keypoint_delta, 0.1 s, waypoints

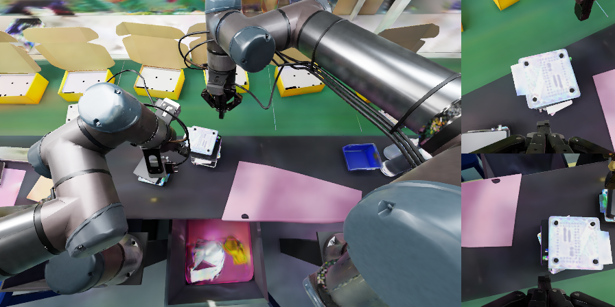R -31 540 372, -5 97 -23, -98 0 21, 0. L -160 543 245, 11 97 20, 87 1 -49, 0. Camera 750, 0 92 39, 100 0 0

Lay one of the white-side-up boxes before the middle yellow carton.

R472513507495499496504499494 L517512491495497517501497508
